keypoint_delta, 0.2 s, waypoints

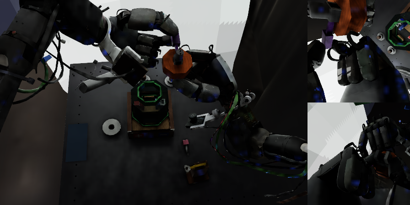R 49 451 337, -59 -80 -12, 9 9 -99, 24, tips 40 95 66, 43 44 72, 23 74 2, 36 73 -13, 47 71 -29. L 39 394 389, 90 -7 42, 1 99 13, 10, tips 34 -88 74, 32 -50 76, 25 -73 17, 41 -70 5, 56 -67 -8. Camera 690, 0 86 50, 100 0 0

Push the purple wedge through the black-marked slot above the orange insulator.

R499500499502503476498498524t500501500i500500500 L500501498502490497502509500t500499500i500500500
